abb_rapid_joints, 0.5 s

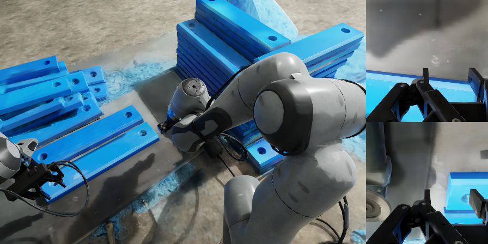R joints 66 -15 -78 -153 -35 169 11, 503 -304 125, 39 7 -92, -14 99 1, 55. L joints -15 6 9 -134 -23 129 2, 463 163 102, -17 -26 -95, -17 96 -24, 56. Camera -110 -20 939, 57 -32 -76, -49 -87 0
T_ROB_R: MoveAbsJ [65.7,-15.2,-78.3,-152.9,-34.6,169.4,11.3], vmax, fine, tool0;
T_ROB_R: g_MoveTo 54.6;
T_ROB_L: MoveAbsJ [-14.7,5.6,8.6,-134.0,-22.7,128.5,1.9], vmax, fine, tool0;
T_ROB_L: g_MoveTo 56.0;

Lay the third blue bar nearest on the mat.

T_ROB_R: MoveAbsJ [39.2,-30.2,-63.8,-161.2,-48.0,160.9,11.4], vmax, fine, tool0;
T_ROB_R: g_MoveTo 55.0;
T_ROB_L: MoveAbsJ [-17.5,-2.5,5.8,-143.9,-23.7,132.3,-2.5], vmax, fine, tool0;
T_ROB_L: g_MoveTo 55.4;
